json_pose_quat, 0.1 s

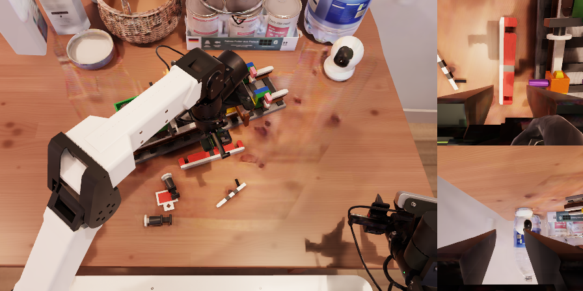R 212 -335 148, 80 -13 -58, 17 99 0, 32. L 366 2 91, 5 -7 -100, 92 39 1, 39. Camera 3 -4 784, 45 -2 -90, 2 -100 3
{"right": {"position": [0.212, -0.335, 0.148], "rotation": [0.454, 0.076, 0.887, -0.036], "gripper": 0.032}, "left": {"position": [0.366, 0.002, 0.091], "rotation": [0.039, 0.553, 0.832, -0.017], "gripper": 0.039}}

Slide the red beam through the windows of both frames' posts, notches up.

{"right": {"position": [0.212, -0.335, 0.149], "rotation": [0.455, 0.077, 0.886, -0.037], "gripper": 0.031}, "left": {"position": [0.361, 0.005, 0.076], "rotation": [0.026, 0.561, 0.827, -0.005], "gripper": 0.040}}
